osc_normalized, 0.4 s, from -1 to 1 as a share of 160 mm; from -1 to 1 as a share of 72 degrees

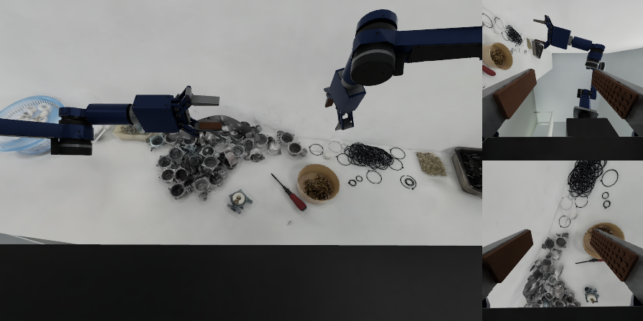R 507 -283 247, 25 -16 -95, -94 -26 -21, 75. L 384 49 388, 0 -100 0, 0 0 100, 74. Base. Head 0 58. Camera 24 3 778, 52 0 -85, 0 -100 0

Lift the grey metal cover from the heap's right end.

[0.108, 0.158, -0.313, 0.031, 0.039, -0.020, -0.98, 0.000, 0.000, 0.000, 0.000, 0.000, 0.000, -1.00, 0.000, 0.000, 0.000, 0.000, 0.000]
